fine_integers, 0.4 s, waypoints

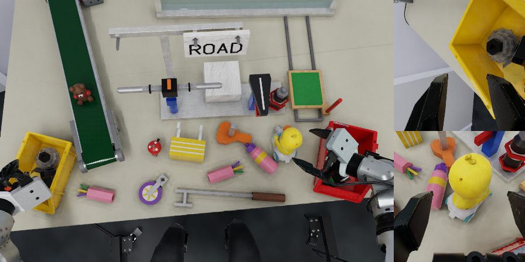R 310 -237 104, 50 70 -52, 81 -59 -1, 77. L 262 394 124, 80 7 -60, -57 -24 -78, 36. Camera 138 14 821, 28 0 -96, -2 -100 0
30951,-23667,10379,-21402,-10843,-12041,7663,26201,39383,12408,-18980,14331,-8839,3627

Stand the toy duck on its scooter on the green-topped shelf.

33308,-21030,8787,-20908,-11132,-12050,7690,26204,39377,12410,-18980,14331,-8844,3680
